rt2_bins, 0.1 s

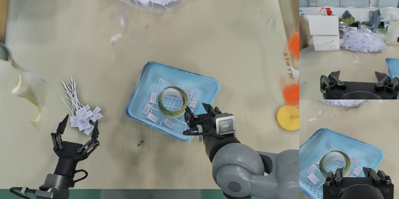R 455 -136 127, 58 11 -80, 18 -98 0, 52. L 413 204 153, 95 -16 -27, -17 -99 2, 89. Camera 296 3 853, 24 0 -97, 0 -100 -1

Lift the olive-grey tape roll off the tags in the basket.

0 128 130 128 128 130 128 111 128 128 128 128 128 128 0
